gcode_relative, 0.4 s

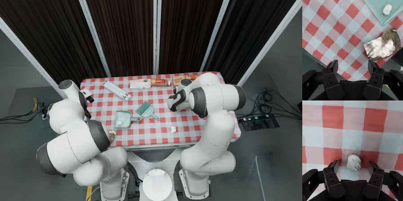R 451 -210 25, -2 2 -100, 7 -100 -2, 60. L 359 424 187, 0 0 -100, -75 -67 0, 60. Camera -177 15 1236, 51 -1 -86, -4 -100 -1

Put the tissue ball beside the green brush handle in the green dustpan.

T1 G91 G1 X0.2 Y-0.2 Z0.0 A-0.2 B0.0 C0.0 S60.3
T2 G91 G1 X0.0 Y0.0 Z0.0 A0.0 B0.0 C0.0 S60.3
